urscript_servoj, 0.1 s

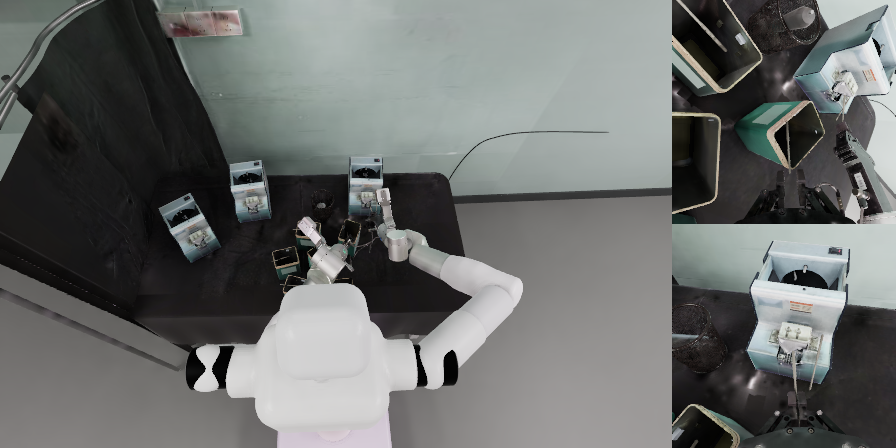R joints 71 51 -99 -96 95 7 -35, 570 -181 118, 78 17 -60, 22 -98 0, 2. L joints -15 -11 40 -102 -77 5 80, 439 -83 156, 60 -25 -76, 53 -59 62, 13. Camera -128 -20 1319, 48 -2 -88, -1 -100 1
servoj([1.2422, 0.8944, -1.7228, -1.6803, 1.6494, 0.1282, -0.6139]) # right
rq_move(248) # right
servoj([-0.2615, -0.1895, 0.7049, -1.7794, -1.3356, 0.0857, 1.3895]) # left
rq_move(207) # left

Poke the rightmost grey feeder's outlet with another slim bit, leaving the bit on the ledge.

servoj([1.2488, 0.8739, -1.7231, -1.6481, 1.6519, 0.1506, -0.5988]) # right
rq_move(255) # right
rq_move(204) # left
